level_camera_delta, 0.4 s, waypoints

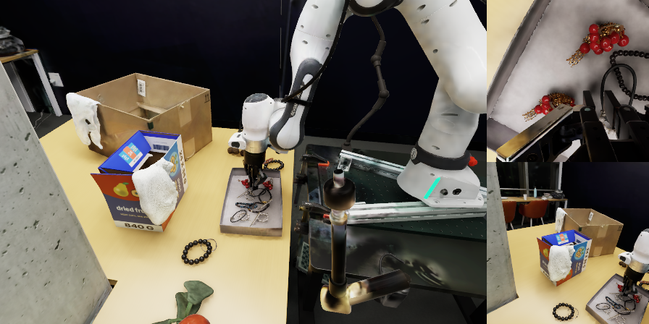R 40 653 788, 0 100 0, 46 0 -89, 17. Camera 683, 0 57 82, 100 0 0

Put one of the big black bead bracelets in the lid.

R499480491500499499499
